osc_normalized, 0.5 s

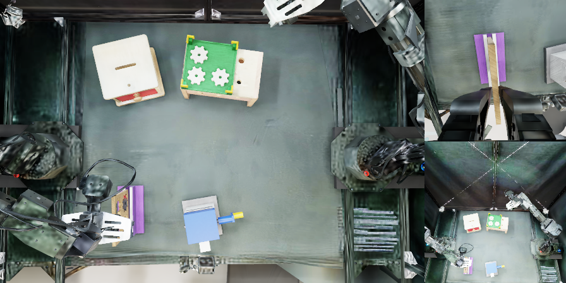R 288 -153 301, 8 15 -98, -54 83 9, 0. L -163 228 156, -4 -8 -100, -5 -100 8, 8. Camera -2 2 884, 6 -2 -100, 0 -100 2

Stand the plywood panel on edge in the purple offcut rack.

[0.000, 0.000, 0.000, 0.000, 0.000, 0.000, 1.00, 0.000, 0.001, -0.077, 0.000, 0.000, 0.000, 1.00]
